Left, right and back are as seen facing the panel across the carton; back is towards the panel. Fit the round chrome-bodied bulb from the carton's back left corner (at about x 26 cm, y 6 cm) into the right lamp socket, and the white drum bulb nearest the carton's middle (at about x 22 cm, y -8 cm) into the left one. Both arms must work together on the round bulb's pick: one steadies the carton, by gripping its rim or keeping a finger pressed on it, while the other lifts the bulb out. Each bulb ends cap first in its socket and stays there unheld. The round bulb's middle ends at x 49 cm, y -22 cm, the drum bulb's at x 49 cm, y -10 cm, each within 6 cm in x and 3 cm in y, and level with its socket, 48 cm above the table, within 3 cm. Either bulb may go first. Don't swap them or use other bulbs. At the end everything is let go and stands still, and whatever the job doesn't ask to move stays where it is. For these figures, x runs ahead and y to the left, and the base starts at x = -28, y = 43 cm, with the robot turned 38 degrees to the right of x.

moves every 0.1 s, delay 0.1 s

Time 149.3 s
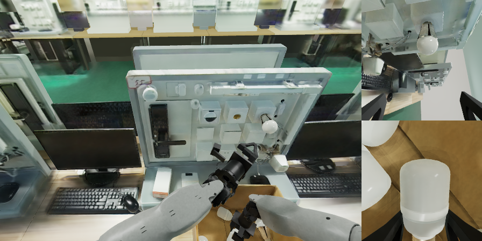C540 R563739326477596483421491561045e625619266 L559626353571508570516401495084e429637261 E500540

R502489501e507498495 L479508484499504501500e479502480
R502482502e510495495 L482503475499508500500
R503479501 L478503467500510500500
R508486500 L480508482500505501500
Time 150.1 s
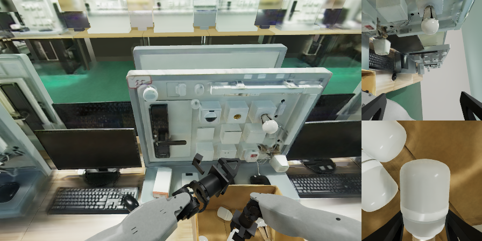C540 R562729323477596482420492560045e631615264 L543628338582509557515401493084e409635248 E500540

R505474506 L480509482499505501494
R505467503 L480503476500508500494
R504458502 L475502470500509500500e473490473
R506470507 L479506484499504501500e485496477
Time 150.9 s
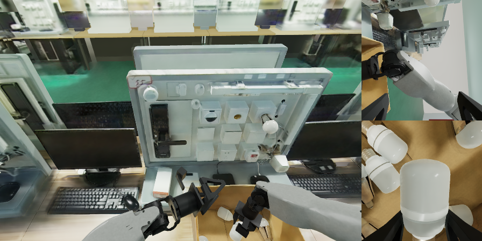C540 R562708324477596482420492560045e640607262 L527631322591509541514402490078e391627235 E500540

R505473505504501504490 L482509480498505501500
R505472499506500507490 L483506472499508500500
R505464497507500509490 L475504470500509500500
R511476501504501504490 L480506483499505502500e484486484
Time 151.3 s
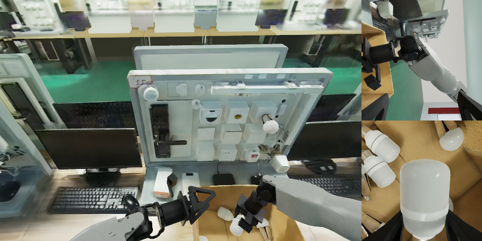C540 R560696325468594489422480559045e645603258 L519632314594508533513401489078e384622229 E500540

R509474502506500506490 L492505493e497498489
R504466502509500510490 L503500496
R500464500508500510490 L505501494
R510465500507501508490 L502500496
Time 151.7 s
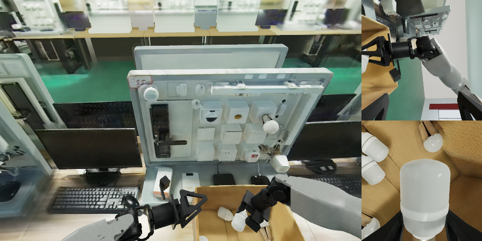C540 R560685326457590499425465557045e652597252 L516633313594510532514402489078e381619227 E500540

R508464500509500509490 L502501497
R505467498508499509490 L501500497
R501467499507500507490e513489482
R495464499507501508490e511490483 Le503503495
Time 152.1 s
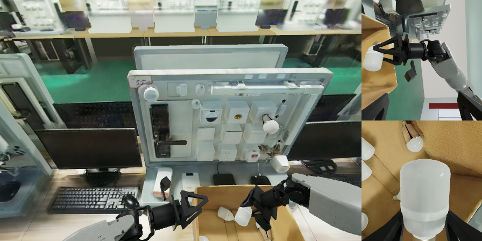C540 R561674327447584509431451552045e658592246 L517633313594510531514401490078e382620226 E500540

R491467496506500508490 Le504504495
R489473492503500505490
R485470496503500503490
R479464498504500504490
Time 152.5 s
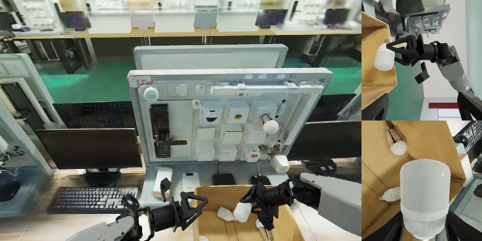C540 R555663325440578514436441549045e660590243 L517634312595510531514401490078e382621225 E500540

R487475499503500503490
R488475500503500503490
R486472500503501503490
R481466499504501504490
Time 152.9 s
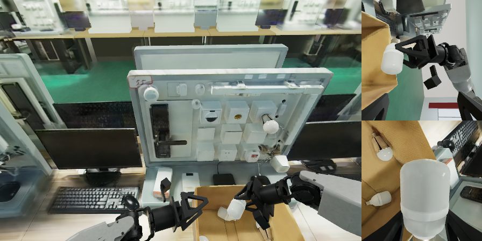C540 R548654324436575517439437548045e660589243 L517634312595510531514401490078e382621225 E500540

R486473500503500503490 Le504504496
R489478500502500503490 Le504504495
R490480500502500502490
R490481500502500502490 L501501498
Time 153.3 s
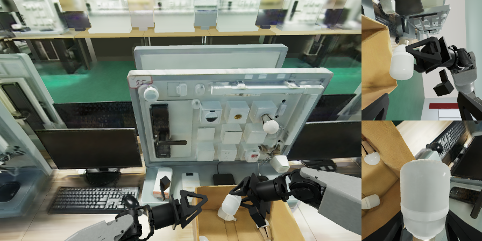C540 R543647324434572520442433546045e660588244 L517633312594510531514401490078e383622224 E500540

R491482500502500502490e499502500
R493485500e499502499
R494488498501500501490
R494493495501499501490
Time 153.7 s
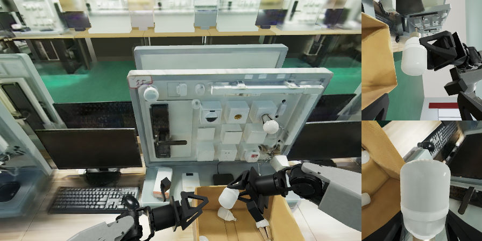C540 R540641325432570523443430544045e660589244 L517634312595510531514401490078e383622224 E500540

R495492498
R495491499
R495490499501500501490 Le504504496
R496492499 Le504504496
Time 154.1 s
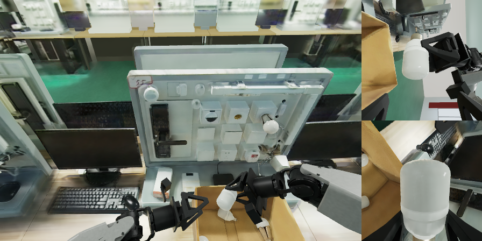C540 R538640324432569523444430544045e660589244 L517634312595510531514402490078e383622224 E500540

R499494500
R500495501
R500495501
R500495501 L500498501
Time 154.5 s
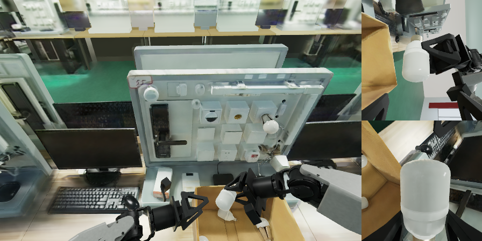C540 R538639324431569523444429544045e660589244 L517634312595510531514401490078e384623223 E500540

R500495500
R500496500
R501497500
R501498500
hold
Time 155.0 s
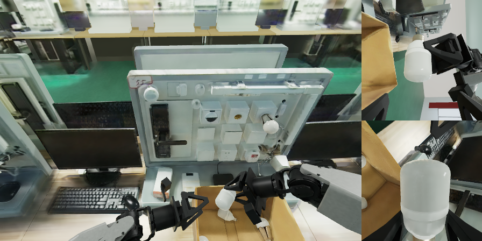C540 R537638324431568523444429543045e660589244 L517634312595510531514401490078e386625224 E500540

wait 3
L513503506500500500494
L526506512500500500494
L526503512
L526498511500501499500
L525503512
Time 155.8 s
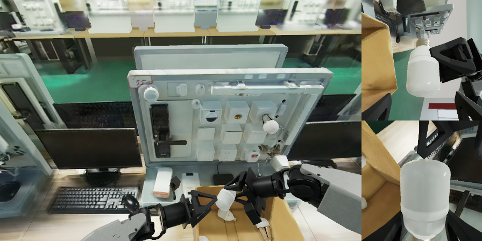C540 R537638324431568523444429543045e660589244 L526636315595510530513401491072e393631227 E500540

L523504512e526517509
L522499508e524516506
L515498502
L508499502
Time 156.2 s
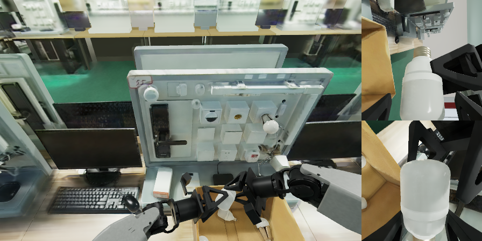C540 R537638324431568523444429543045e660589244 L534636318595510530513401491072e400635230 E500540

L502502502500500501460
L501501502500500500460
L501500501500500500474
L501500500500500500485
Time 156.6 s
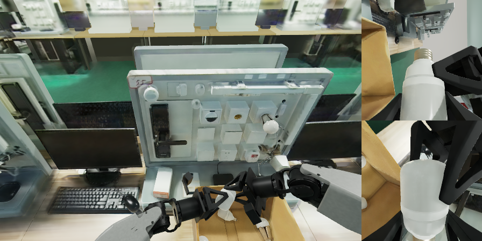C540 R537638324431569523444429544045e660589244 L534637319595511530514401491047e402636230 E500540

L500499500500500500485
L500499500500500500485
R500499500500500500524
R500499500500500500524
R500499500500500500518
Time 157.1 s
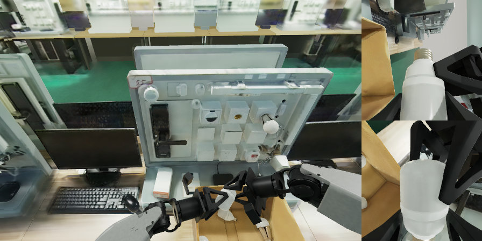C540 R537638324431569523444429543065e660589244 L534638319595511530514401491047e402636230 E500540

hold
R505495499
R509491497
R521485495
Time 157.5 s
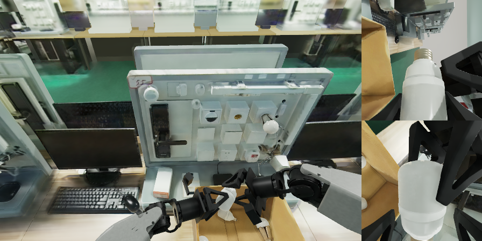C540 R538637323430568523445429543066e661587243 L534638319595511530514401491047e402636230 E500540

R532482495
R526488497
R528497498 L502497506500498500490
R531502496 L503496512500496500490
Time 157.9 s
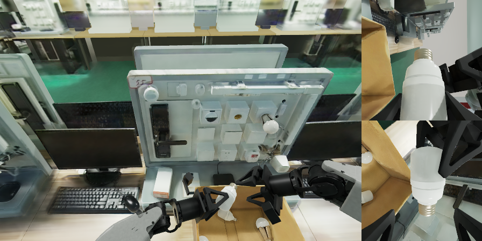C540 R548632322431568524445429543066e666579236 L535638319595511531515401491047e402637230 E500540

R536504495 L504495515500496500490
R543507496 L507491522501494499490
R542507497 L508489532501490499490
R542508496 L510487536501489499490
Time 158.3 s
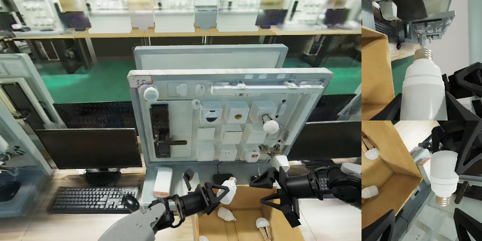C540 R560632320430567523445428542066e670572229 L536637328591511540516402492047e407639233 E500540

R528506497 L509490521500494499490
R529507497 L508490521500494499490e521508506
R533506496 L507491528500491500490
R540508495 L510488535501489499490
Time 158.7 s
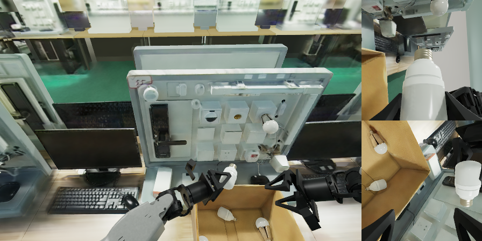C540 R570634318429566523446427542066e672566223 L538634339586512550517402494047e414642236 E500540

R532507497 L510489520501494499490
R529505498 L512490519501494499490
R532505496 L513492524500491500490
R539508494 L517491530500489500490
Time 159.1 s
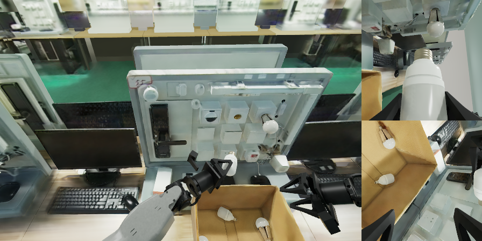C540 R581635317429566523446427541066e673560217 L542632349579512560518402496047e424645240 E500540

R532507497 L516489516501494498490e528507506
R516503499 L520489514501493498490e533508504
R502500499 L524493519500488500490
L526494522499487500490
